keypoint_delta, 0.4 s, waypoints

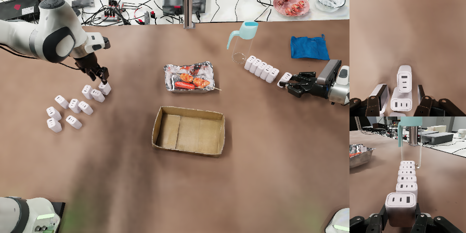R 435 735 544, -67 43 60, 67 1 74, 44. L -364 696 550, 1 100 -1, 92 -1 -39, 54. Camera 782, -5 89 46, 100 5 0

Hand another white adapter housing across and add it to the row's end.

R484518523530504529477502471 L503543504497500501505500497
